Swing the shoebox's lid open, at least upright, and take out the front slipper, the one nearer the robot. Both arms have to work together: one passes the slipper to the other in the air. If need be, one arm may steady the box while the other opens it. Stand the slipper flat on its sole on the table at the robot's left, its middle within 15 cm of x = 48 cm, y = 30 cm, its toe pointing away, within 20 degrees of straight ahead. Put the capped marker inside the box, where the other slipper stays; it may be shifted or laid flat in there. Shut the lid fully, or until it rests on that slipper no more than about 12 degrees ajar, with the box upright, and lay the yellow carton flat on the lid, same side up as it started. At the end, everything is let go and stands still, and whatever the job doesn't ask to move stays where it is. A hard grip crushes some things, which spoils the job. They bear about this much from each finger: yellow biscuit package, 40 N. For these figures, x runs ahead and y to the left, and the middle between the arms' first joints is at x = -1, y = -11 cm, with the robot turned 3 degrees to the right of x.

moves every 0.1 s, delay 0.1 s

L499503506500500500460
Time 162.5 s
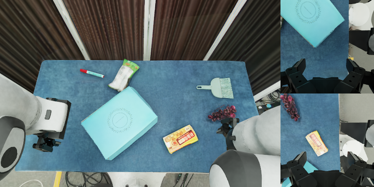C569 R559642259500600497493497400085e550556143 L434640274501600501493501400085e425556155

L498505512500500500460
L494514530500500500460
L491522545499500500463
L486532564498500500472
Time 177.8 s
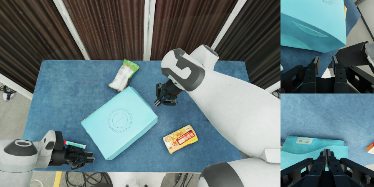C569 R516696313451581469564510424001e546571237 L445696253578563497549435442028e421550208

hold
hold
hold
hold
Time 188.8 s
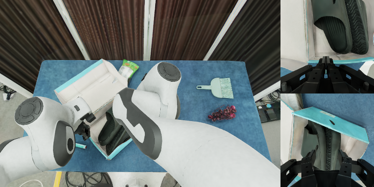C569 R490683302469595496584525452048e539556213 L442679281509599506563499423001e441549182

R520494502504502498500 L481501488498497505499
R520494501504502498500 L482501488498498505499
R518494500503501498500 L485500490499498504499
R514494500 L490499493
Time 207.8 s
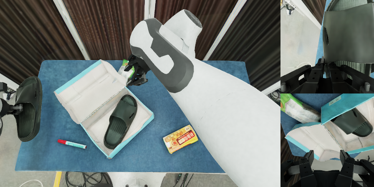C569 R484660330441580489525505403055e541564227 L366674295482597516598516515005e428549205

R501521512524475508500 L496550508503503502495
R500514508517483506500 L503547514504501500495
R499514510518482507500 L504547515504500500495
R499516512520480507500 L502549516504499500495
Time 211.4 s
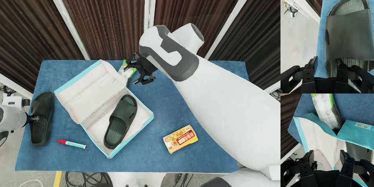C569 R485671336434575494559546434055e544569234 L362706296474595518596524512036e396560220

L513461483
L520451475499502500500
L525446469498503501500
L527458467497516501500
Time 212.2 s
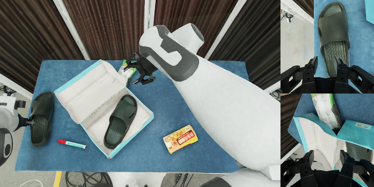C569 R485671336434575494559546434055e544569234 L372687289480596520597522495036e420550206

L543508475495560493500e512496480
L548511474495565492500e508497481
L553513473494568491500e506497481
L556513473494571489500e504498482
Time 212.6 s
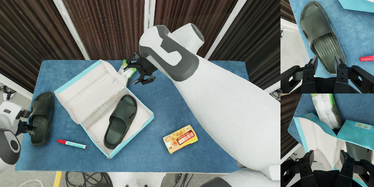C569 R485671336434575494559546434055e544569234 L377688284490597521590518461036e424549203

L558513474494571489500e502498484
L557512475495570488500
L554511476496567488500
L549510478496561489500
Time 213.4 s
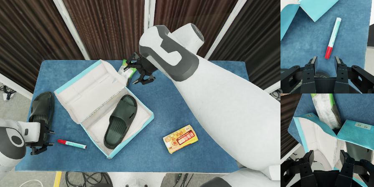C569 R485671336434575494559546434055e544569234 L401694272521598503503502400036e424548199

L516504493497523495500
L509503496498514496500
L505503498498509497500
L504503499498505498500
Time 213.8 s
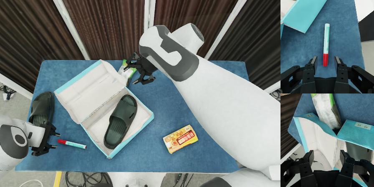C569 R485671336434575494559546434055e544569234 L405694270524597498483502401036e424548199

L503503499498504498500
L503503499498504498500
L503503499498503498500
L502503500498502498500
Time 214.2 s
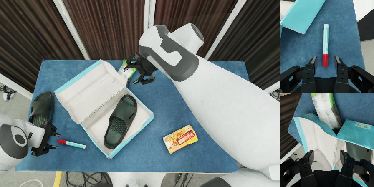C569 R485671336435575494559546434055e544569234 L406694270524597497480502402036e424548199

L501503500
L500503500
L500502500
hold
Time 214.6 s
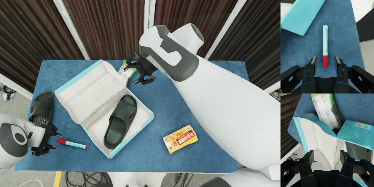C569 R485671336435575494559546434055e544569234 L406695270525597495479500402036e424548200

hold
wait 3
L503504500
L505508500
L511521499
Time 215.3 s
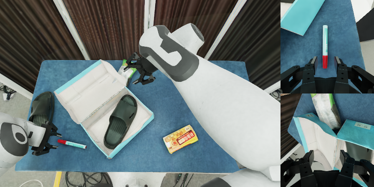C569 R485670336435575494559546434055e544569234 L406695270525597494479500402036e424548202

L516532499
L517538499
L516540498500500501500
L511537498
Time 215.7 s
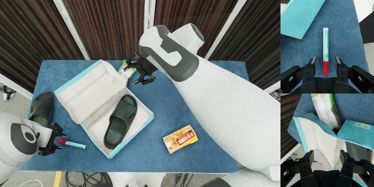C569 R485670336435575494559546434055e544569234 L410702269526596494478500402036e423550208

L507533499
L504528501
L503524502
L501516504
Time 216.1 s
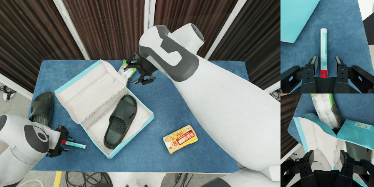C569 R485670336435575494559546434055e544569234 L413711268526596493477499403036e421552217

L501510504
L500506504
L500503504503499501500
L500502504503499501500
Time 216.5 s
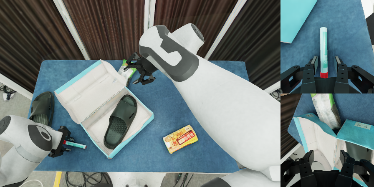C569 R485670336435575494559546434055e544569234 L413714268526596492477498403036e421554221

L500502503502498502500
L499502501
L499502499
L499501498
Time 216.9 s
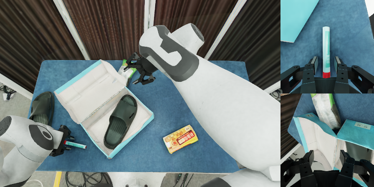C569 R485670336435575494559546434055e544569234 L414714269525597494478500403036e421554222

L500500498
L500500498
hold
hold
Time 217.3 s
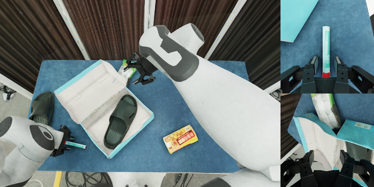C569 R485670336435575494559546434055e544569234 L413714269525597494478500402036e421554222

hold
hold
hold
R500500500500500500460 L500499500500500500464
R500500500500500500460 L500499500500500500464
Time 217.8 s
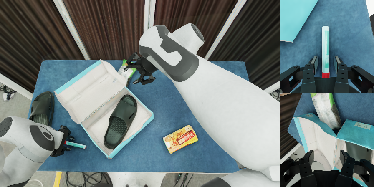C569 R485670336435575494559546434054e544569234 L413714269525597494478500402035e421554222

R500500500500500500460 L500499499500500500467
R500500500500500500460 L500497499500501499476
R500500500500500500468 L501497500500501499485
R500500500500500500478 L501497500500501499485
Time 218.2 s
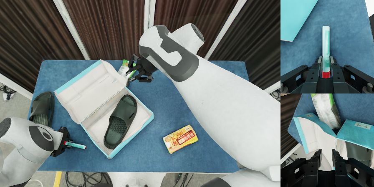C569 R485670336435575494559546434017e544569234 L413714268525597495479500402014e421554221

R500500500500500500488 L501491500500499500485
L501485500499497500490
L501467500499491501490
L501450499499487502490
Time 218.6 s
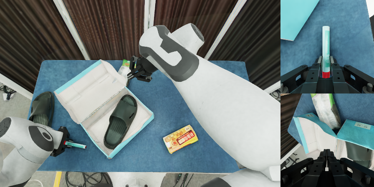C569 R485670336435575494559546434001e544569234 L413713269524597495482499402014e421553219

R500499500 L501428497498482502490
L502413495498477503490
L506408495499474504490
L510409494499473505490
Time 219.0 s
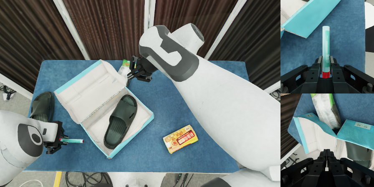C569 R485670336435575494559546434001e544569234 L413697271523597497501496400014e426549202

L521429497498469506490
L529449499496466507490
L541473505495461508490
L549488510494458508490
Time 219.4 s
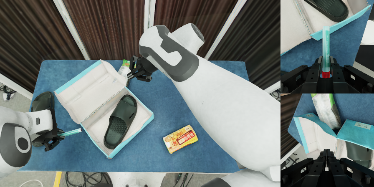C569 R485670336435575494559546434001e544569234 L419676274518598503534496406014e436549178

R497502503500499501499 L556497516494456507490
R495504507 L559500521494455507490
R489506517501499503499 L559501526495454507490
R482509528503499504499 L558502530495454506490
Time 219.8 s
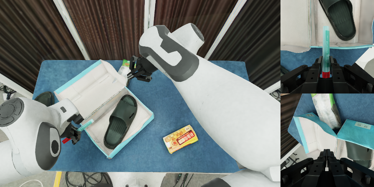C569 R485670336435575494559546434001e544570235 L436675277507600503572497431014e442550176

R473514545504498507499 L549513528496461505490
R465518557505498509499 L540523526496468503490
R459523567506497511499 L524539520497480501490
R456526573507497512499 L514552515497489500490
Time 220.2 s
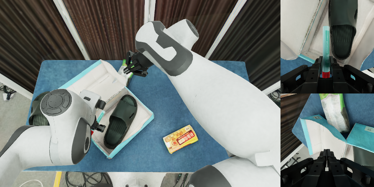C569 R479671344432574496559550436001e542576240 L451678283499600503593502464014e445550184

R456531573508496513499 L507556510497495498490
R457534573508496514499 L505557507497498497490
R464539560506497512499 L505548505497499497490
R471544550505498509499 L506540504498499497490
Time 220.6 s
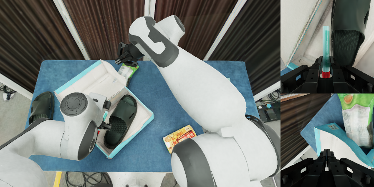C569 R468678360427568497556558441001e539594252 L452693285497600502595503470015e439549202

R480546534504499506499 L506534503498500497490
R486545523503500505499 L504529504499500497490
R491535515503500504499 L502525505
R495525513503500503499 L501523506
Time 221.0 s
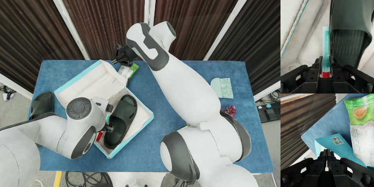C569 R463691367424565497554561442001e536612258 L453702285499600501596501470014e429552216

R498513513503500503499 L502516505
R499506513503500503499 L503510505
R500502512503500502499 L502505505
R500502510503500502499 L501503505
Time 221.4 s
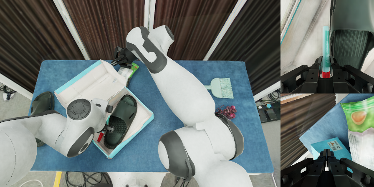C569 R462695368424565497554561442001e536617259 L453707285501600500596499471014e425554222

R500503508502500502499 L501502505
R500505507 L500502504
R500505507 L500502502
R501503506 L499502501
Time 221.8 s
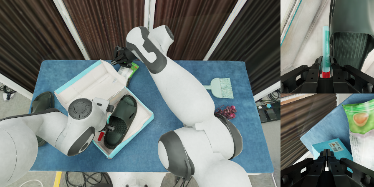C569 R461696368423564498554562443001e536619259 L454707286500600501596500471014e425554223

R502499505
R502497504
R501496501
R499497499
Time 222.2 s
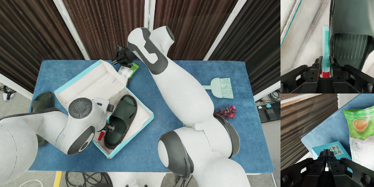C569 R462697370422563499552564443001e536622259 L454707286501600500596499471014e425555224

R499498498
R499500497
R500500498
hold
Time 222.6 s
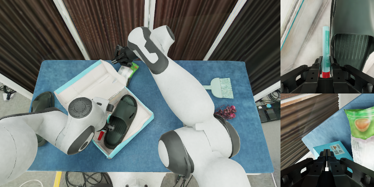C569 R462696370422563499552564444001e536622259 L454707286501600500596500471014e425555224

hold
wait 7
L500497499500500500514
L500495500500500500508
L499495500500500500508
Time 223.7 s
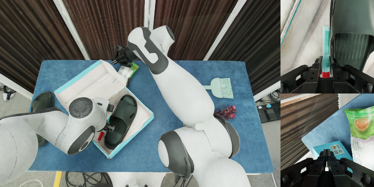C569 R462696370422563499553564444001e536622259 L454707286500600500595500470018e425555224

L498495500
L496491501
L495486502
L494467502
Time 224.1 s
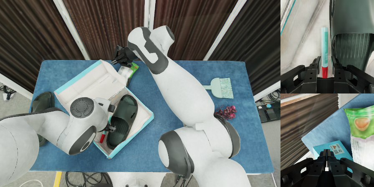C569 R462696370422563498553564444001e536621259 L455707286501600499596499470022e426554222

L493449502
L489429502502500503500
L484414502503501505500
L470420504509506503500
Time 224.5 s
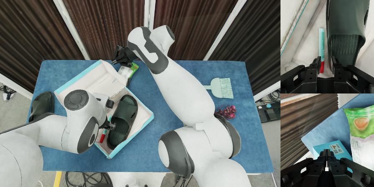C569 R462696370423563498553563444001e536621259 L456696286504600495596495472022e433551210

L460430506514510499500
L439456506520515493500
L422478505523519489500
L410496504525522487500
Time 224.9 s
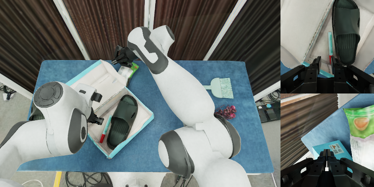C569 R462696370423563498553563444001e536621259 L446676289507600507592496462022e444549188

L405504506527523486500
L404509509530525485500e449494524
L402511515532527484500e443496540
L405526525529524487500e439501567
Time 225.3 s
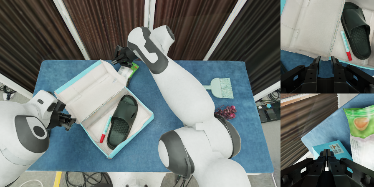C569 R462696370423563498553563444001e536621259 L424675290525594524582493443022e436548187

L406539535526521489500e435509590
L418553544520515493500e438517604
L430565550513509497500e443526612
L450563544506505500500
